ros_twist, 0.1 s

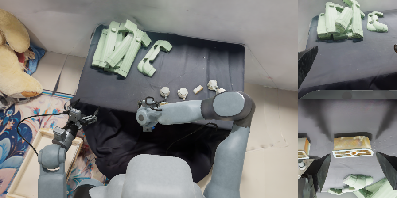R 513 61 30, 59 5 -80, -5 100 3, 67. L 421 328 161, 94 -26 -24, -27 -96 -1, 101. Camera -5 26 1168, 42 3 -91, 10 -100 2

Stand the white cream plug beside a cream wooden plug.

right_twist: {linear: {x: 0.000, y: 0.000, z: 0.016}, angular: {x: 0.00, y: 0.00, z: 0.00}}
right_gripper: {position: 0.068}
left_twist: {linear: {x: 0.000, y: 0.000, z: 0.000}, angular: {x: 0.00, y: 0.00, z: 0.00}}
left_gripper: {position: 0.101}
